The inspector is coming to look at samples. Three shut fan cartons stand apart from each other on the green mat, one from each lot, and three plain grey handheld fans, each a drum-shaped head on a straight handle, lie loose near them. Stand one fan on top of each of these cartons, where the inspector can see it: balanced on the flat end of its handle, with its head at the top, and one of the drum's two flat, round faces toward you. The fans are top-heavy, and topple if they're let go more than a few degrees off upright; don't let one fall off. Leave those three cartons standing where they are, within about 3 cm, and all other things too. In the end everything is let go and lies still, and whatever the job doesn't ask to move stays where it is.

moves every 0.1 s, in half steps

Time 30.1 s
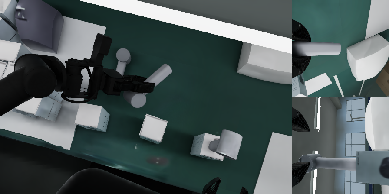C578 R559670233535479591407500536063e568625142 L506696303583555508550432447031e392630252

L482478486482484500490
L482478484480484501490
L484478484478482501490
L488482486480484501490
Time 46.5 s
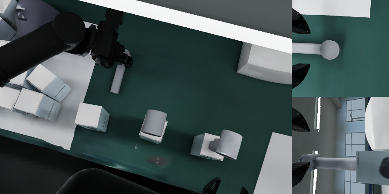C578 R559670233535479591407500536063e568625142 L477716328505599512598498480062e412624279

L499510504501508506500
L500506502
hold
hold
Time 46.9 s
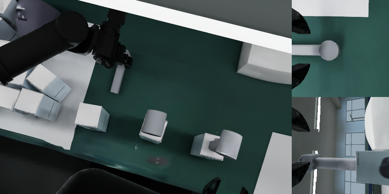C578 R559670233535479591407500536063e568625142 L477717329503599512597500476062e414624280

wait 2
L502512500
L502524502
L502530502
L500528502
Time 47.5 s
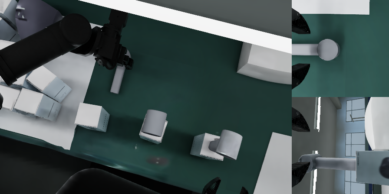C578 R559670233535479591407500536063e568625142 L477722329503599512597500476062e416625281

L500526502
L501524504
L501522504
L501520504
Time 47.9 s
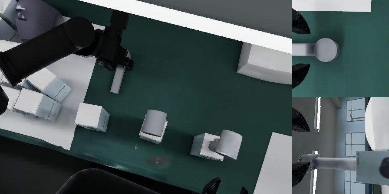C578 R559670233535479591407500536063e568625142 L478726330503599512597500476062e418626281

L500520502
L500518502
L500516502
L500514502
